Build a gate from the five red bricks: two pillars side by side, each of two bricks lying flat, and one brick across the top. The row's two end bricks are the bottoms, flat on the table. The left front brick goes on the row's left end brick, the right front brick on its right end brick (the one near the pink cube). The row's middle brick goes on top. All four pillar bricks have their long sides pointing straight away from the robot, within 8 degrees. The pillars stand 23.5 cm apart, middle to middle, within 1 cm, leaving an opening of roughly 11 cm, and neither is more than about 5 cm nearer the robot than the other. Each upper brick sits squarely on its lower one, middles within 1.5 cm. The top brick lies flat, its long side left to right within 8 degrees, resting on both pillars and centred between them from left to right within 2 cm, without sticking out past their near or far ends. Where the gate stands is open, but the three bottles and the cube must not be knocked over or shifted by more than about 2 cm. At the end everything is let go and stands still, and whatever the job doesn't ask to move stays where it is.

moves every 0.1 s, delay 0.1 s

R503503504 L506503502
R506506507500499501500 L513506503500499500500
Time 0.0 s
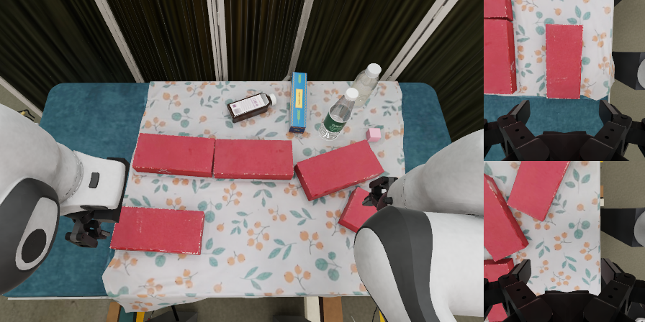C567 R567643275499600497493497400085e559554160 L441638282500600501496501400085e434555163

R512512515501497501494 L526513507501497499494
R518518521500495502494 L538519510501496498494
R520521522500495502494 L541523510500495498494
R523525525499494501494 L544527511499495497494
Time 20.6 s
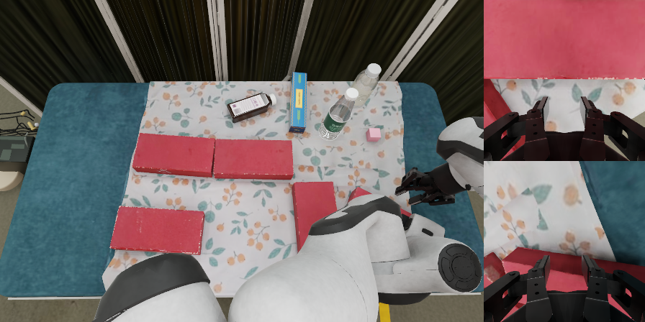C567 R619697305466594492583526451040e583562236 L595697267512598514586497450039e490577231

R494525494 L509526510
R490513490 L512515514503501498500
R488503487 L514506518503501498500
R486498483 L515497521504501498500
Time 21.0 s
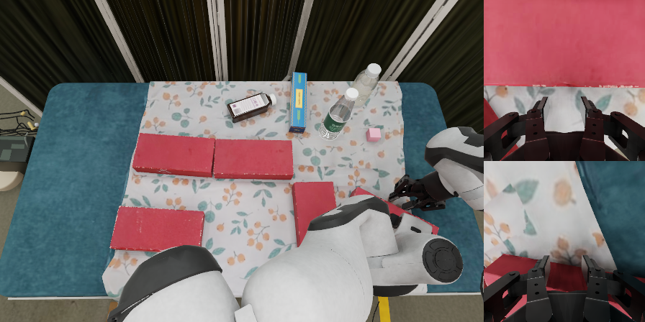C567 R619705303466594491583525451040e585565240 L596706269512598513587495450039e493583233

R484495481503501499500 L514492522504501499500
R488485482503501499500 L514481518503501500500
R490477482 L516471516
R496459482 L522453515
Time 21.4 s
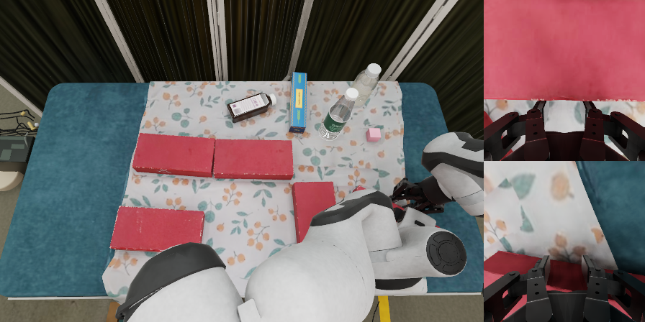C567 R618705302468594493583525451040e584564238 L599704273512598514586496450039e494584234

R502445480 L527438514502500498500
R498454478 L523446511502500497500
R492467477497499503500 L517459510503501497500
R486484477496499503500 L511474510503501497500
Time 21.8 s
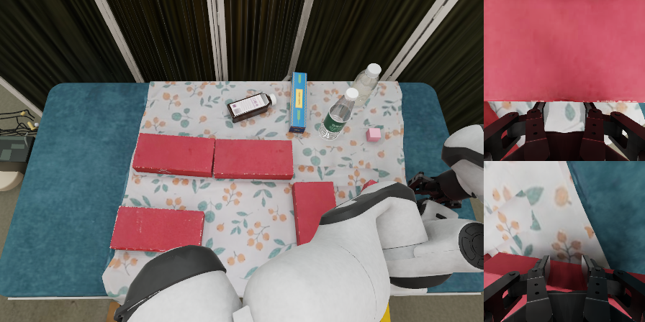C567 R623693303469595498583526451040e582560232 L603693274511599513586497450039e494583233

R483497477495499503500 L507486510503500497500
R482502476494499503500 L507490510502500497500
R483503476494499503500 L507490510502500497500
R483502477494499503500 L507490510503500497500
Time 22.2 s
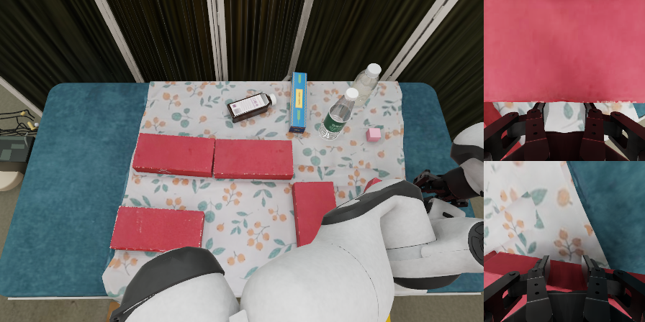C567 R623690303469595499583527451040e581559230 L604691274511599513586498450039e493582233

R483502477494499503500 L508490510503500496500
R483502477494499503500 L508490510503500496500
R479500476494501503500 L502487511503503496500
R476498476494504503500 L497485511503505496500
R465495474495510503500 L483481513504511495500
R455491473495517503500 L470477514504517494500
R456491474496515503500 L473476513504514494500
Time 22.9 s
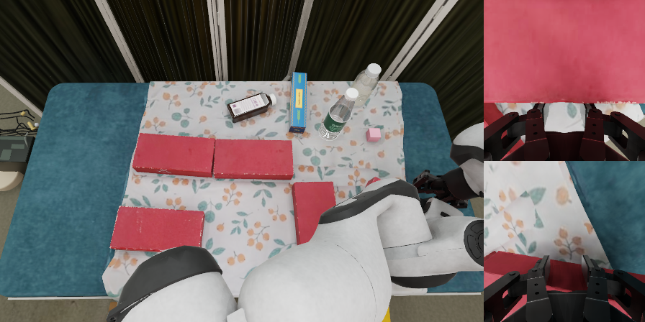C567 R623690302469595499581526448040e581558229 L602691275511599513583498444039e492581233

R448490474497517503500 L466474513504515494500
R444492473497519503500 L462475511504517493500
R446494473497518503500 L466477510504516493500
R442496472497520503500 L463479510504518492500
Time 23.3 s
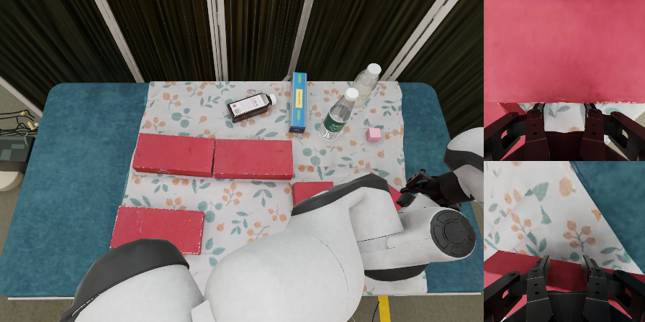C567 R616688301468595504572526435040e578555225 L591689277514598511573498431039e484574235

R439498472497522503500 L461480509504520492500
R444499472497519502500 L468481508504517492500
R441499472497520502500 L467481507504518492500
R439498472498522502500 L466481507504520492500
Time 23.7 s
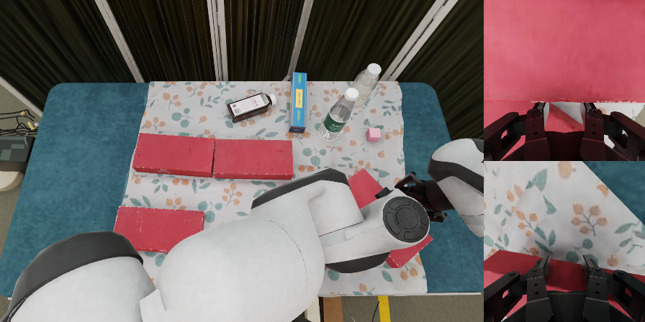C567 R607687299470595509558526423040e574552219 L578689280518598509558497419039e475568236

R444498474498519503500 L473481505504517492500
R440497473498520503500 L471481505504519492500
R438496474498521503500 L469482505504520491500
R444497475498519502500 L476482503504517492500
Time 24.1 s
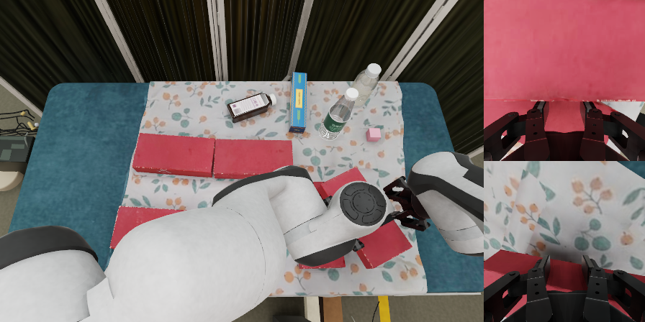C567 R598688296471595515542527413040e570550213 L566688283522598505542495409039e467564237

R441496476498519502500 L475484503504517492500
R443495477498518502500 L478485501504517492500
R445496477498517502500 L480486500504516493500
R453495480499513502500 L489487498504512494500
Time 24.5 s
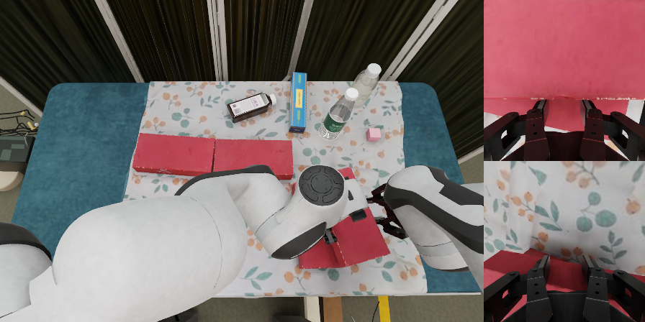C567 R589688293474595520524527407040e566548207 L555688286526597500525494403039e458561238

R456495482499511501500 L494488496504510494500
R460495483499510501500 L498488494503509494500
R461496484499509501500 L499489494503508494500
R461496485499508502500 L499490494503507495500
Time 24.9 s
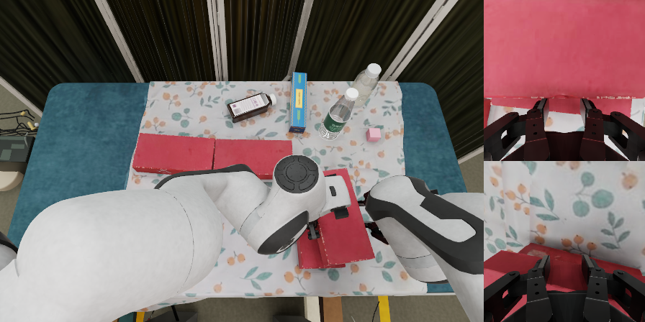C567 R583687291477595523513527405040e564548203 L548687288528596497514493401039e453560238

R463496487499507502500 L501490493503506496500
R464495487499506502500 L502490492503506496500
R465495487499506502500 L503491492503505496500
R465495488499505501500 L503491491503505497500
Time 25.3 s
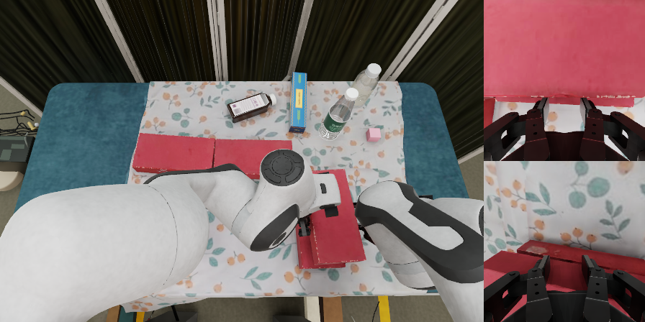C567 R579687290478594525507527404040e562547201 L545687289530595496507493400039e450559239

R467495488499505501500 L504491491503505497500
R469495489499503501500 L507491490503503497500
R472495490 L509491489502502498500
R474495490 L511492488502501498500
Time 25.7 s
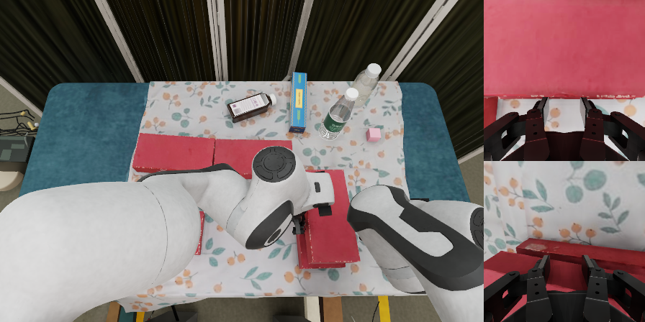C567 R577687289480595525503527404040e561547200 L543687290531595495503494400039e448559239

R474496491 L512492488502501498500
R474496491 L512492488502501498500
R474496491 L512492488502501498500
R474496491 L512492488502501498500
R474496491 L512492489502501498500
R473498490 L511495488502501498500
R472501490 L510499488
R470508489 L508506487
R468514490 L507513487502500498500
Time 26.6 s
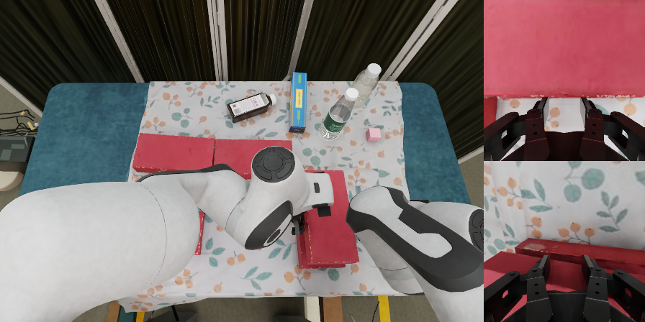C567 R577688289480595526501527404040e561547200 L542687290531595495502494400039e448559239

R468518491 L507518487502500498500
R470521492 L510520488502500497500
R477519493498498502500 L511518489502500497500
R484515495498498502500 L512515491502501496500
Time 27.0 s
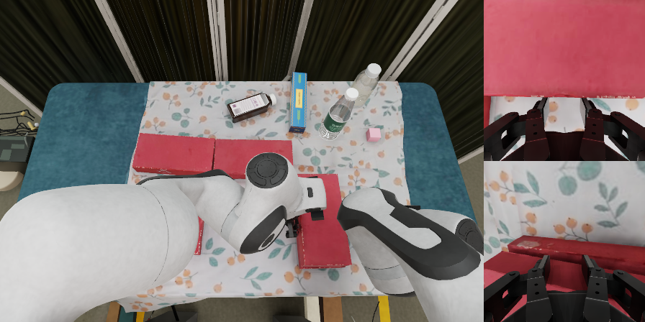C567 R574691287480594527501528404040e561547202 L539691288529595495503494400039e449559239

R495508498498498502500 L507510493502501496500
R504503501 L501506496502501496500
R510496502 L494499496502500497500
R517490502 L486494496
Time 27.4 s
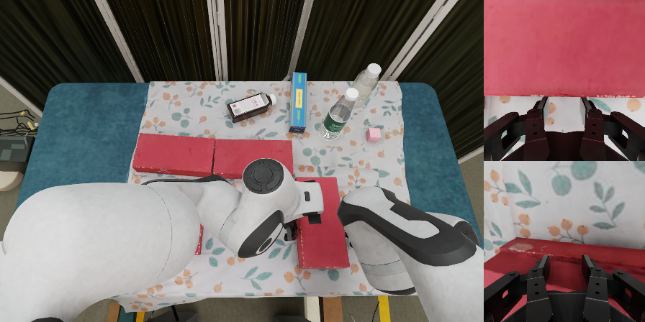C567 R574694286479594526501527404040e562548205 L539693288531595495502495400039e448560241

R519479502 L483483495
R519468500 L480474495
R510458499 L474466495502500502500
R501451498 L468462495503500505500
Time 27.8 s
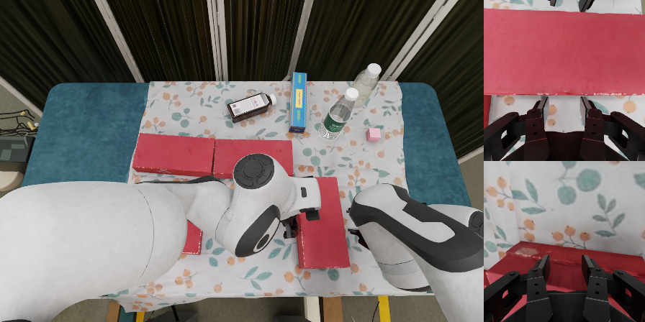C567 R578691288478595523503525403040e563548203 L539688288537593494502493400039e444559239

R486457498500503499500 L454470496504501507500
R476466497499503498500 L441482497504501509500
R476478495498502497500 L441495497504500510500
R473490492497502496500 L435506499504500512500
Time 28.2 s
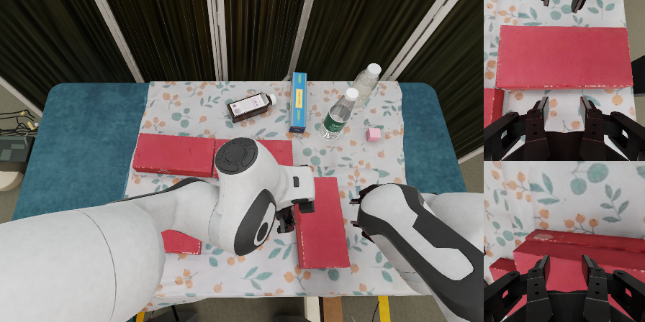C567 R574679291476594524501526403040e560547192 L534676289540592493500493400039e443552226

R472497492496502496500 L434510500504500512500
R469500492496503495500 L433510501504500511500
R477500492497502496500 L445508501504499510500
R475499494497502496500 L444506502504499509500
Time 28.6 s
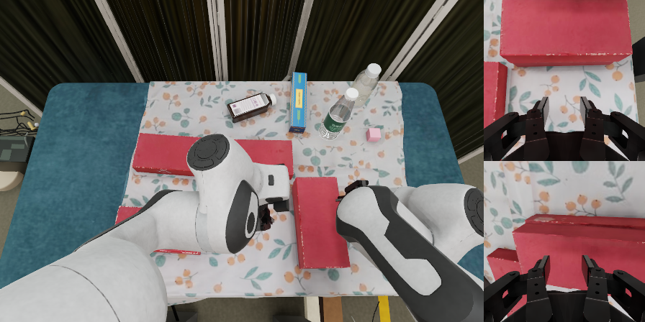C567 R565677292477595522501523403040e557547190 L520676290535593494499494400039e450549213

R474499495497502495500 L444505501503499508500
R470498497497503495500 L440505500502499508500
R477498497498502496500 L450505498502499507500
R476497500499502496500 L450503498502499506500
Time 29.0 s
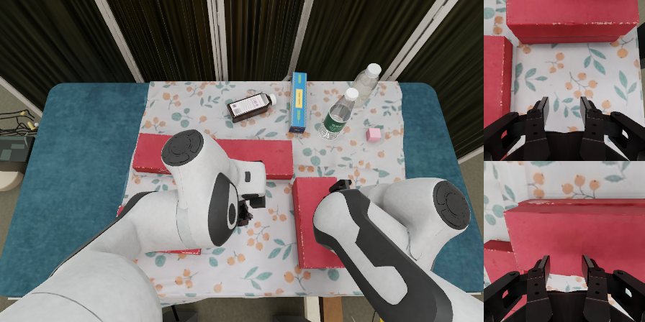C567 R556678291477596518500519402040e556547190 L507677293532595495498495400039e453549207

R475497502499502496500e488501496 L449503498502500506500
R471497504498503495500e487501498 L443502498502500507500
R477497503499503496500 L452502496502499506500
R478498503498503496500 L450502496502499506500
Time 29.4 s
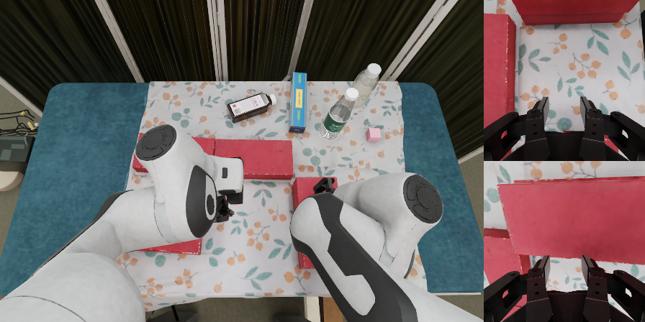C567 R547677292478596517500517401040e554547190 L496677295530595495497496400039e453549205

R479500504498503496500 L448502495502499507500
R475501504497503496500 L442501496502500507500
R481502504497503496500 L451501494501500507500
R477503502497502497500 L447501493501500507500
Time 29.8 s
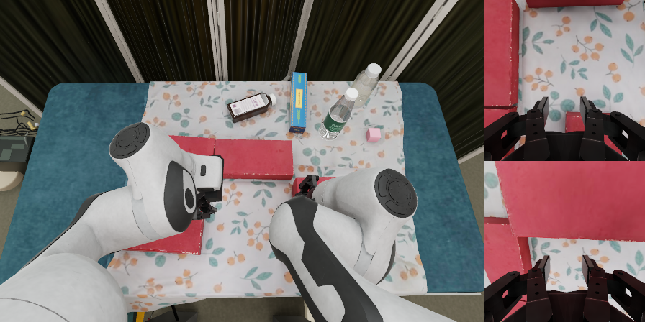C567 R538676293480597516499516401040e552548190 L485677297529596497497497400039e453549204

R475503500496502497500 L444501491501500508500
R470504499496502497500 L437502489501501508500
R477503499497502497500 L446502488500501508500
R475503497497502497500 L445501486500501508500
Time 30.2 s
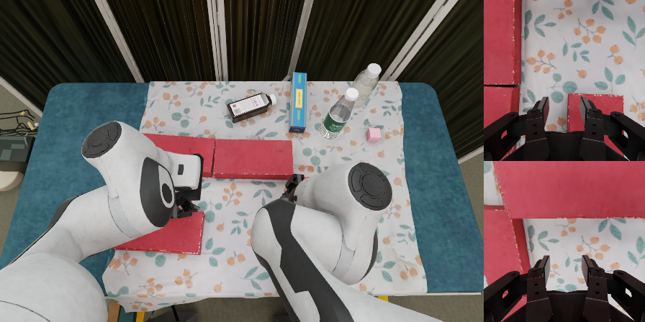C567 R530676293481597513498513401040e550548191 L474677298529596498497499400039e453549203

R473503494497502497500 L444501483500501509500
R468503492496503497500 L439500481500501509500
R475503494497502497500 L448500482500500508500
R474503493497502496500 L447500481499500508500
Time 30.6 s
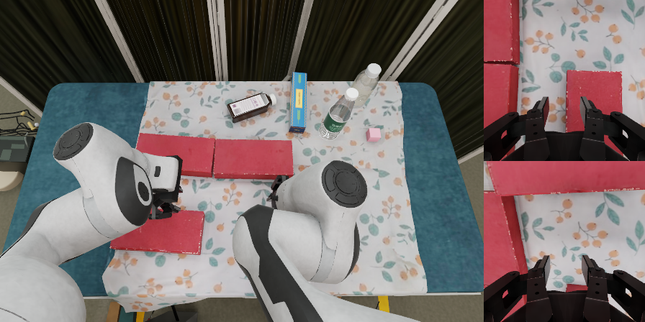C567 R521676291481598511497510401040e549548191 L462677297527596498496499400039e453549202

R473504492497502496500 L445500480499501508500
R469504491497502497500 L440500479499501509500
R475504493498502497500 L450500480500501508500
R474503493498502497495 L449500479500501507500
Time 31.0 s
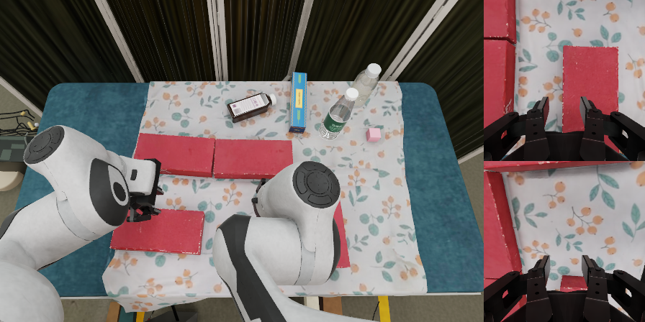C567 R513676289482598508497508400040e548548191 L450677296524597499496500400039e452549201

R473503492497502497495 L448500478499501507500
R469503491497502497495 L442499477499501508500
R476504493497502497500 L452499479499500507500
R474504493497502497500 L452499479499500507495
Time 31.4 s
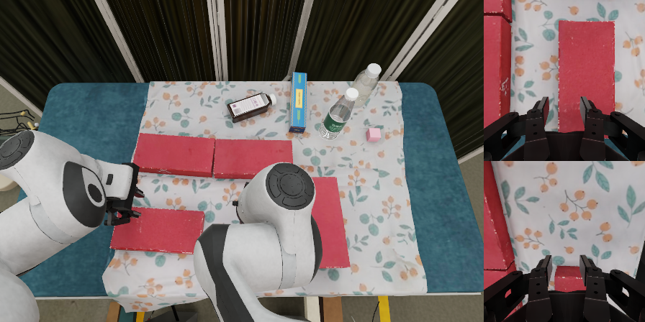C567 R504676286482598506496506400035e547548192 L438677294522598500495501400039e451548201

R472504493497502497500 L451499478499501507495
R468504492497503497500 L445499476499501507495
R475504493498502497500 L455499478499501506500
R474510493498502497500 L455505478499501506500
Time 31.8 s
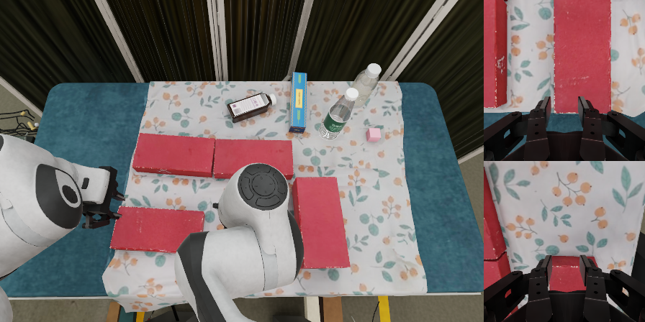C567 R495676284483599504495503400035e547548194 L427677292520598500494501400035e450548201

R477515493498502497500 L459511479498501506500
R477517494498502497500 L461514480498501506500
R482522497 L468521483498501505500
R488524500 L477525486499501504500
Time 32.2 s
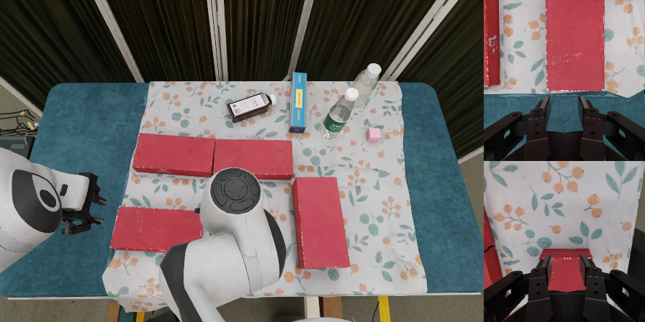C567 R488678281485599501495501400035e546548199 L416678289517599500494501400035e448548202

R493524503 L484528489498501503500
R497522503 L488527490498501502500
R498519504 L489524491
R498516503 L489520491
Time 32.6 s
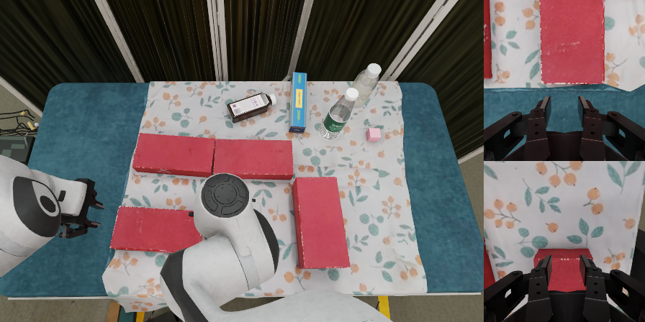C567 R486684280486599500495500400035e547549207 L413683288516599500493501400035e445548205

R498513503 L489518491499500503500
R498512503 L489517491499500503500
R498512503 L489517490499500503500
R498510503 L490515490498501503500
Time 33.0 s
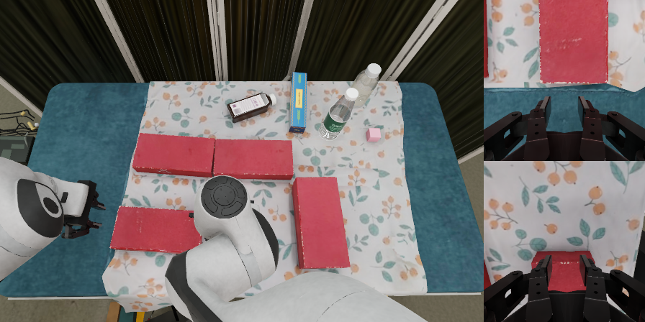C567 R485688280486599500494499400035e548550212 L413686289516599500494501400035e441548208

R499507503 L490512490498501503500
R500505503 L491510490499500503500
R501503504 L491508491499500503500
R501502504 L492507491499500503500
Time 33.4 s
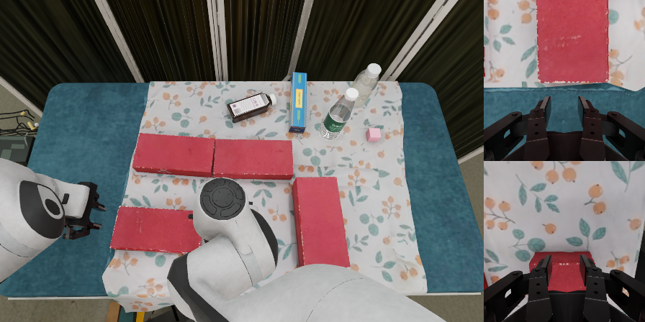C567 R485689280486599500494499400035e548550214 L412688288516599500493501400035e440548210

R501501504 L492507491499500503500
R501502504 L492507491499500503500
R501502503 L492507490499500503500
R500502502 L492507490499500503500
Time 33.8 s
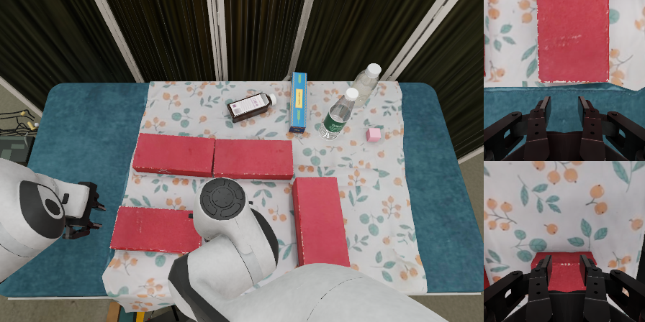C567 R485689280486599501494500400035e548551214 L412688289516599500493501400035e440548210

R500502501 L492507490499500503500
R500502501 L492507490499500503500
R500502501 L492507490499500503500
R500502501 L493507491
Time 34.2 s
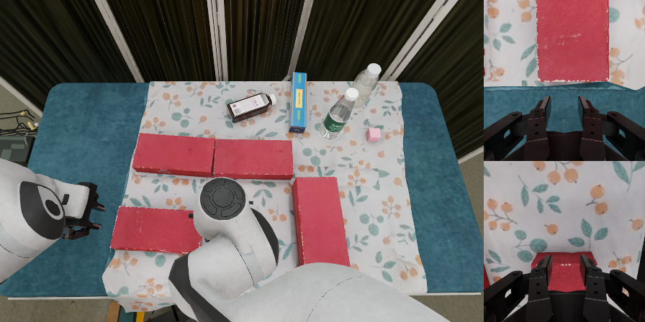C567 R485689280486599501494500400035e548551214 L412688288515599500493501400035e440548210

R500502501 L495505494
L498502497
hold
hold
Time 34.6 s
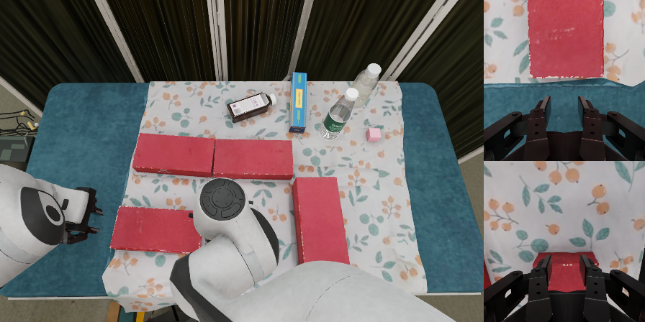C567 R485690281486599502493501400035e549551215 L410690286514599500493501400035e439548210

hold
hold
hold
R501503500 L500504500
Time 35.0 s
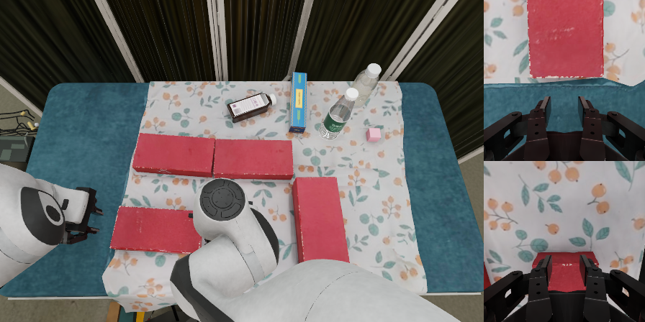C567 R485690281486599501493500400035e549551215 L410690286514599499492501400035e439548210

R501507500 L501508500
R500517499 L503518500
R500527499 L504527499
R500535498 L507534499
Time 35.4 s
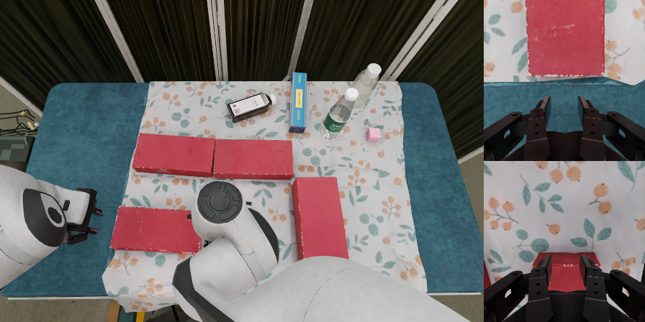C567 R484691281487599503493502400035e549552218 L410692286512599500493501400035e438548211

R498541497497500501500 L509538499
R494537496497500501500 L511533500
R490531497 L513526501
R484519501 L516515501
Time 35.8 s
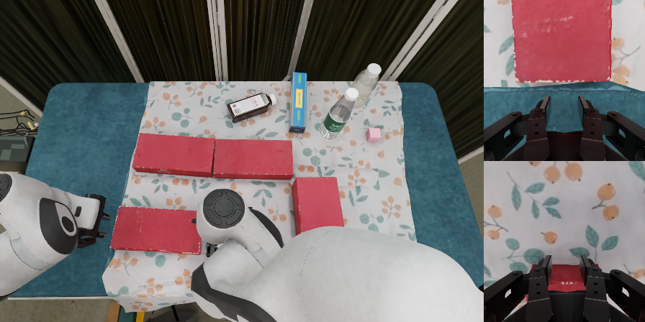C567 R485702280486599502493501400035e550556228 L411701285513599499492500400035e430550218

R480509505 L518505501
R477500508 L521499501
R476494509 L522497500
R481483508 L520489499
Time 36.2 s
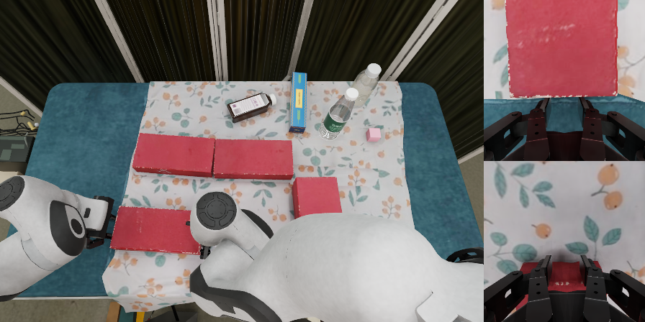C567 R480705279485599500493499400035e548559234 L415705285514599499492500400035e427551221

R482473507 L519482497
R482452505 L519462496
R483433504 L520444495
R484439504503498501500 L521449494
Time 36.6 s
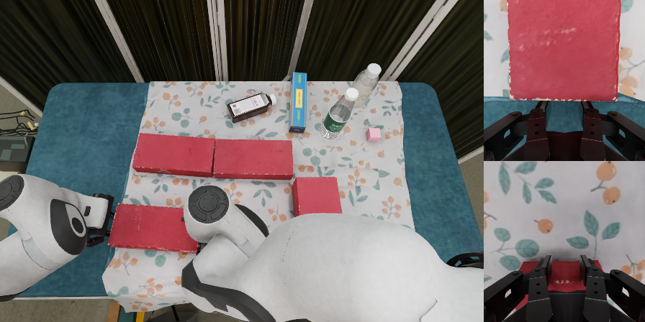C567 R479702280487599498492497400035e548557231 L414701286513599500494501400035e430550218

R486452504504498501500 L523461494
R487470502503498502500 L524478494
R487484499501499503500 L524492492498500497500
R488491498500499503500 L524499490497499495500
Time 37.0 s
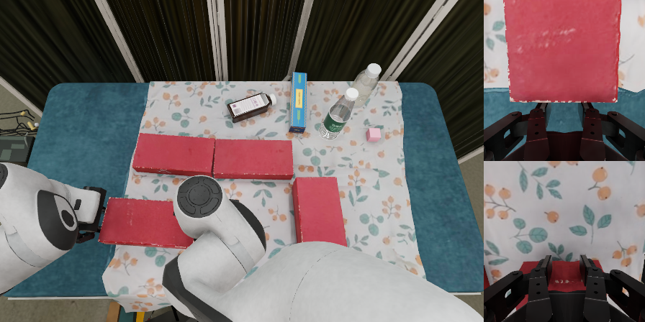C567 R478690281489599501492500400035e548553221 L414690287509600501493502400035e441548209

R488493498500499503500 L525500491497499495500
R487492499500499503500 L524500492498499495500
R487492499500499503500 L524499493498499495500
R487492500500499503500 L524499493498499495500
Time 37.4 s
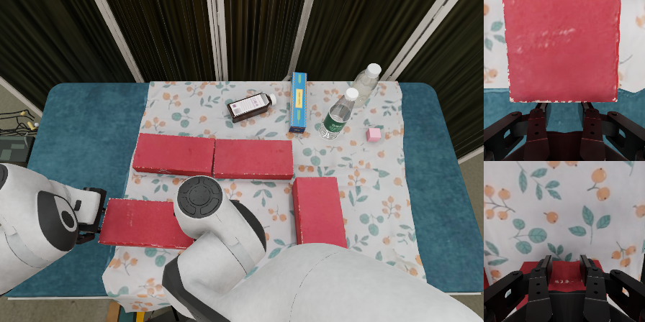C567 R479690281489599501492500400035e548552220 L414690286510600501493501400035e441548208

R487489506500499503500 L524497500498500495500
R488487512500499503500 L525494506498500495500
R489484526500499503500 L526491521498500495500
R490482539500499503500 L528488535498500495500
R490483541500498503500 L528490537497500496500
R490487546500498503500 L528494542497500495500
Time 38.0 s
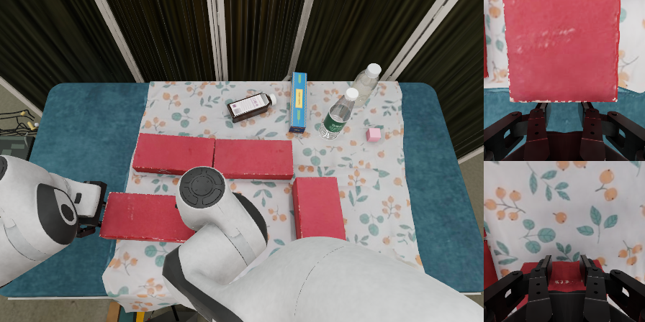C567 R480688287489599502491501400035e549553221 L415688291509600502494503400035e441548209

R488492547499497503500 L528499545496501495500
R487495550498497503500 L528502548496501494500
R486496539498497503500 L526504538496501494500
R485497541498497503500 L526504539496501494500
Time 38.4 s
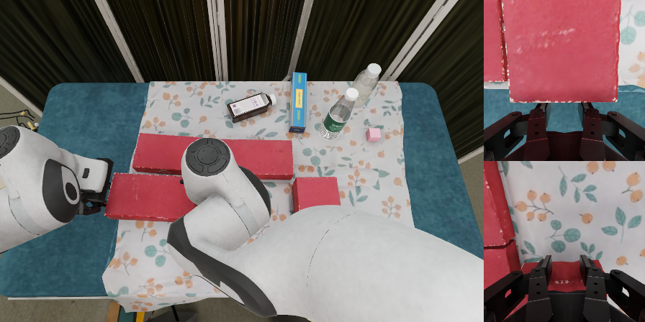C567 R482685299489599503490502400035e550555227 L417685304509600502494503400035e435549215

R485497542499497503500 L526504541496501495500
R485496547499497503500 L527502546496501495500
R485496539499497503500 L527501538496501495500
R485497541499497503500 L527501540496501495500
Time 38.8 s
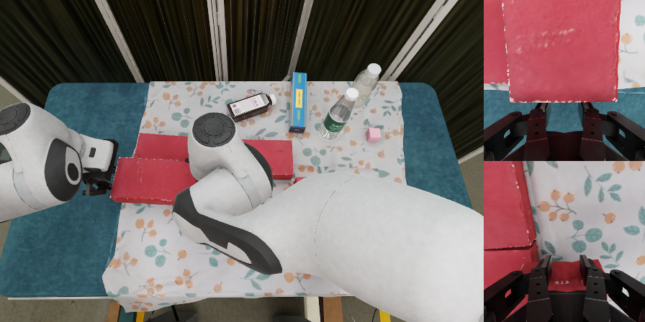C567 R483686310488599502490501401035e552558234 L418686315510599502493503400035e427551223

R484497542499497502500 L526501542496501496500
R483496545500497502500 L526501544496501496500
R482496538500497502500 L525500538497501496500
R481496535500496502500 L524501535497501496500
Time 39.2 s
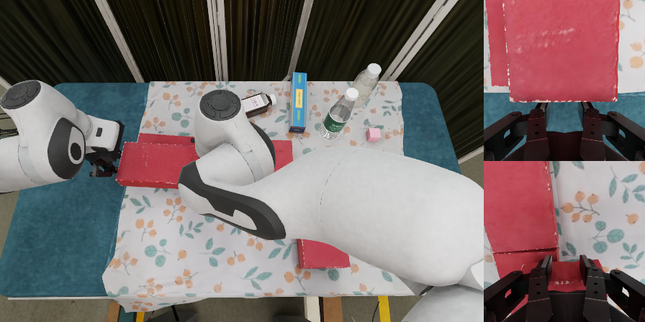C567 R485686322488599502489500401035e553562241 L420686327511599502493503400035e421555230

R480496530500496502500 L524500529496501497500
R480496527500496502500 L523499526496501498500
R480495524500496502500 L523498523497501498500
R480494521500496502500 L524497520497501498500
